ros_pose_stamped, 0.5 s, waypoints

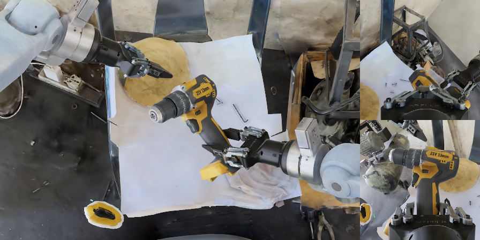R 355 -66 149, 38 76 -52, 64 -62 -44, 49. L 481 15 222, -20 -79 -58, -76 -25 60, 0. Camera 113 27 1291, 25 -2 -97, -9 -100 0
right_pose: {position: {x: 0.3550, y: -0.0657, z: 0.1494}, orientation: {x: -0.839, y: -0.242, z: -0.329, w: 0.360}}
right_gripper: {position: 0.0495}
left_pose: {position: {x: 0.4809, y: 0.0146, z: 0.2220}, orientation: {x: 0.781, y: -0.426, z: 0.113, w: 0.443}}
left_gripper: {position: 0.0000}

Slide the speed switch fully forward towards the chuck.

right_pose: {position: {x: 0.3570, y: -0.0629, z: 0.1539}, orientation: {x: -0.836, y: -0.243, z: -0.334, w: 0.362}}
right_gripper: {position: 0.0068}
left_pose: {position: {x: 0.4767, y: -0.0197, z: 0.1849}, orientation: {x: 0.772, y: -0.413, z: 0.124, w: 0.467}}
